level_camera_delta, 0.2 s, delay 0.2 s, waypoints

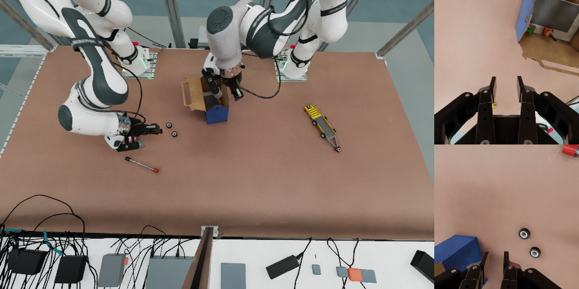R -271 726 307, 43 87 24, -90 44 1, 23. L 84 633 443, 21 98 6, -40 3 92, 35. Camera 932, 1 95 32, 100 -1 0

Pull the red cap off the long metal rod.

R496525474489479504505 L568504481490484500507
